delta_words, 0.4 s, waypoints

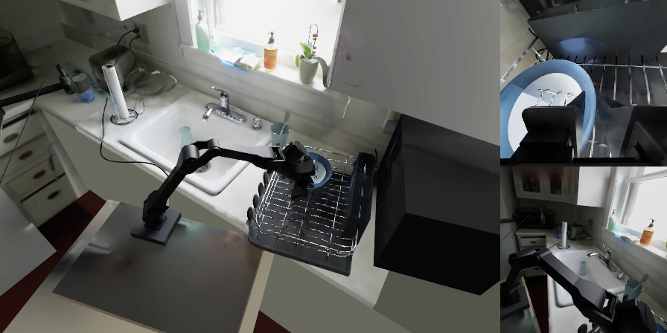R 234 885 775, 75 66 7, -9 21 -97, 15. Camera 1000, 0 71 70, 100 0 0

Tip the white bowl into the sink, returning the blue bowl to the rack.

R away 1 close 15
